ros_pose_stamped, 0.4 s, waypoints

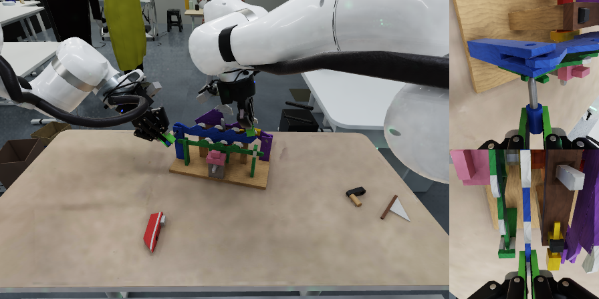R 535 -91 159, -6 -26 -96, 97 -24 0, 6. L 527 149 129, -17 -69 -70, -16 -69 71, 16. Camera -75 5 557, 79 -3 -61, -2 -100 2
right_pose: {position: {x: 0.5351, y: -0.0906, z: 0.1595}, orientation: {x: 0.781, y: 0.609, z: -0.105, w: 0.083}}
right_gripper: {position: 0.0064}
left_pose: {position: {x: 0.5274, y: 0.1491, z: 0.1293}, orientation: {x: 0.917, y: -0.105, z: -0.048, w: 0.381}}
left_gripper: {position: 0.0159}

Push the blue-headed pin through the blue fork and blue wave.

right_pose: {position: {x: 0.5353, y: -0.0894, z: 0.1487}, orientation: {x: 0.782, y: 0.609, z: -0.104, w: 0.081}}
right_gripper: {position: 0.0000}
left_pose: {position: {x: 0.5268, y: 0.1487, z: 0.1295}, orientation: {x: 0.917, y: -0.105, z: -0.048, w: 0.382}}
left_gripper: {position: 0.0000}
